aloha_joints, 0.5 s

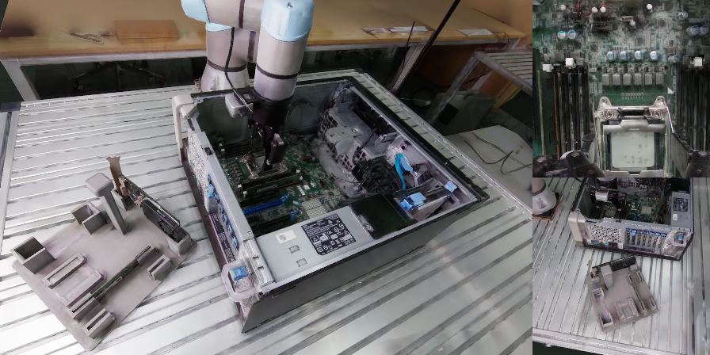R joints 61 -100 144 -135 -90 -119, 337 -34 58, 1 0 -100, -100 0 -1, 68. Camera 721 -273 495, -55 38 -74, 42 90 15
[1.062, -1.737, 2.516, -2.360, -1.568, -2.071, 0.75]

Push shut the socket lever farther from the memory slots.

[1.063, -1.709, 2.532, -2.402, -1.569, -2.070, 0.75]
